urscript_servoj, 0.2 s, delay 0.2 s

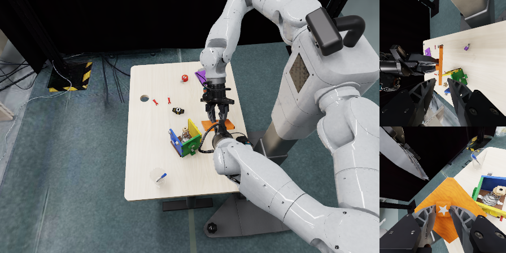R joints -17 -23 -8 -127 98 38 1, 272 -28 233, 0 69 -72, 72 -50 -48, 30. L joints -20 -22 40 -126 20 -30 -21, 291 47 275, 1 -71 -71, -3 71 -71, 25. Camera 428 470 1071, -4 -50 -86, -100 9 0
servoj([-0.2955, -0.4059, -0.1417, -2.2156, 1.7112, 0.6617, 0.0255]) # right
rq_move(158) # right
servoj([-0.3470, -0.3779, 0.6994, -2.1999, 0.3448, -0.5273, -0.3625]) # left
rq_move(173) # left

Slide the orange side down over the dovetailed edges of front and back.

servoj([-0.2989, -0.4138, -0.1338, -2.2215, 1.7448, 0.6421, 0.0094]) # right
rq_move(255) # right
servoj([-0.3590, -0.3757, 0.6931, -2.2023, 0.3589, -0.5495, -0.3631]) # left
rq_move(171) # left
